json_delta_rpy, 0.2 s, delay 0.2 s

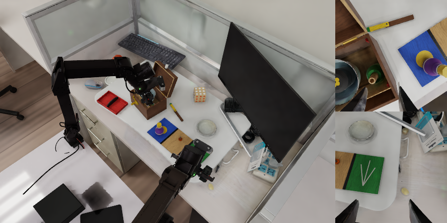R 250 -258 152, 70 10 -71, 14 -99 0, 62. L 348 123 125, 32 -21 -93, -50 -87 2, 41. Camera -150 -491 1063, 43 43 -79, 71 -70 0

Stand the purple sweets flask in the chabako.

{"right": {"grip": 0.73}, "left": {"position": {"x": -16.9, "y": -19.7, "z": -0.1}, "rotation": {"roll": -2.0, "pitch": -2.3, "yaw": -14.6}, "grip": 0.48}}
